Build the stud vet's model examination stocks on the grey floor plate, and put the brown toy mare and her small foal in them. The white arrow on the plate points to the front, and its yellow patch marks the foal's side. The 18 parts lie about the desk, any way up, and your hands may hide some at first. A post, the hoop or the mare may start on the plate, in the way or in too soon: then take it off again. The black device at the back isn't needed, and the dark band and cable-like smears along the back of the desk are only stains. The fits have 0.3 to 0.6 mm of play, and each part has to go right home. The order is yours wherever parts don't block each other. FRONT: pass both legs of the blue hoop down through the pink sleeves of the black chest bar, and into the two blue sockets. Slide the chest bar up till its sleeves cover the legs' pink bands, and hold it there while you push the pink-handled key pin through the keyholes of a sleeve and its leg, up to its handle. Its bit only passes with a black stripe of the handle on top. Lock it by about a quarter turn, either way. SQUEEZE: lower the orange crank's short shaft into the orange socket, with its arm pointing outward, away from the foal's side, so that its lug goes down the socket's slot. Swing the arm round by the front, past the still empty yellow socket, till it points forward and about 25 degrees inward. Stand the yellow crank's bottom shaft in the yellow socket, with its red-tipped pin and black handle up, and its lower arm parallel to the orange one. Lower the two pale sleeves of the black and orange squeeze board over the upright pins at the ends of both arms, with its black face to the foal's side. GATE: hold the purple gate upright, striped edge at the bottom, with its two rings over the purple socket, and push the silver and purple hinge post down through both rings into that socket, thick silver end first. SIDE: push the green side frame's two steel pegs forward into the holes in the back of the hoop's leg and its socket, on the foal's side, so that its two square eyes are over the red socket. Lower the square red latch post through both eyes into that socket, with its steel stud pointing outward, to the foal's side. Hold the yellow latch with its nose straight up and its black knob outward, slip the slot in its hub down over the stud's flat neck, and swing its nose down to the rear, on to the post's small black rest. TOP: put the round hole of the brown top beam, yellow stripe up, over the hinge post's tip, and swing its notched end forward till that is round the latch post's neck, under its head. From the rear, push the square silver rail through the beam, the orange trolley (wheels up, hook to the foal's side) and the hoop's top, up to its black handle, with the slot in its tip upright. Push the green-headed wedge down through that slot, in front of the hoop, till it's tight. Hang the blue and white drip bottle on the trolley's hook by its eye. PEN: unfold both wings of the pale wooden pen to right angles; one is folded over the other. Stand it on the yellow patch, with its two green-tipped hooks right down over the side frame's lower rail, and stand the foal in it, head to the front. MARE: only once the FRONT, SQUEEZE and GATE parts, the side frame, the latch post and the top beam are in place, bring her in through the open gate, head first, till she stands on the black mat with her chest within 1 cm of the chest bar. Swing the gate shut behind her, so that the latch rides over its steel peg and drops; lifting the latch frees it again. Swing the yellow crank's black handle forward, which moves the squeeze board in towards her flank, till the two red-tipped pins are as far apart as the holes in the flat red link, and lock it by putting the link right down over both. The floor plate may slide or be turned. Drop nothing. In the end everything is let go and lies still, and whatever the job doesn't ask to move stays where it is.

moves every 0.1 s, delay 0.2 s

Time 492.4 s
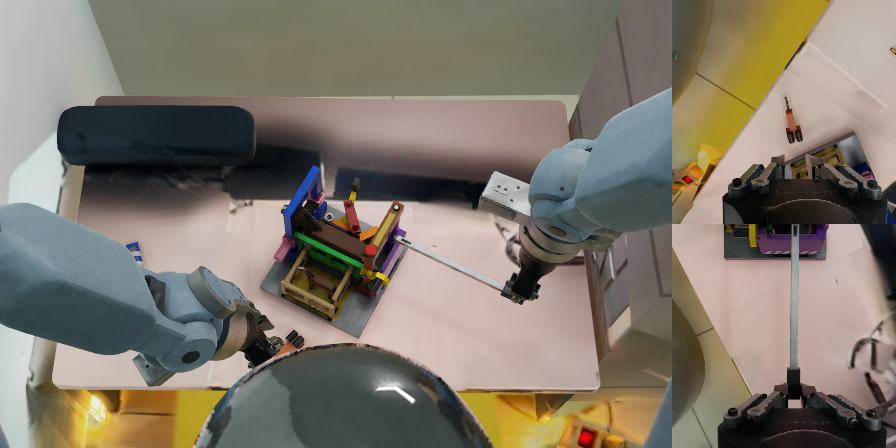C564 R561771352499600500547501588014e582611326 L480782342527593526441495580024e414633320

L499512499498495499500
L498512500498494500500
L497513499498494500500
L499510499498495500500
